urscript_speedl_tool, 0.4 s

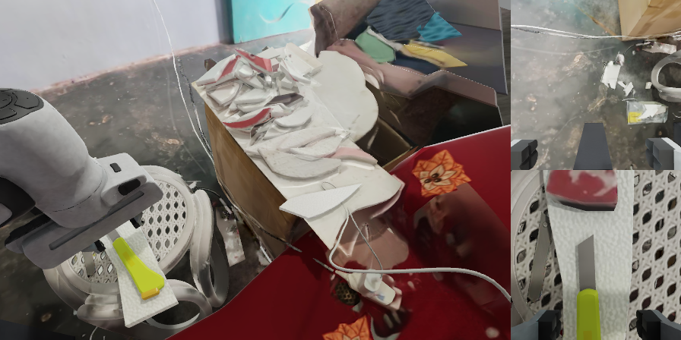R -250 433 203, 0 100 0, 74 0 67, 57. L -588 181 759, -2 100 -2, 43 -1 -90, 78. Camera 492, 0 78 63, 100 0 0

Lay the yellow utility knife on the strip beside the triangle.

speedl(in_tool([0.000, -0.001, -0.069, 0.00, -0.01, 0.01]), a=5) # right
rq_move(1) # right
speedl(in_tool([0.000, 0.000, 0.000, 0.00, 0.00, 0.00]), a=5) # left
rq_move(0) # left
